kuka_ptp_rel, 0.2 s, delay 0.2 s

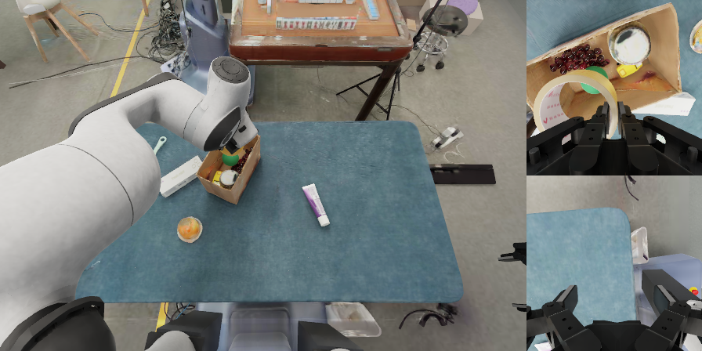R joints -14 -26 -28 -142 -14 115 13, 285 -536 300, -4 2 -100, -100 2 4, 85. L joints -6 15 -7 -110 19 126 61, 614 166 224, 8 22 -97, -77 63 8, 9. Camera 246 3 852, 40 4 -92, 9 -100 0

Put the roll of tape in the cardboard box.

L: PTP_REL {A1 -0.01, A2 1.78, A3 0.14, A4 -0.57, A5 0.99, A6 2.19, A7 -1.14}
L: GRIP(0.1)
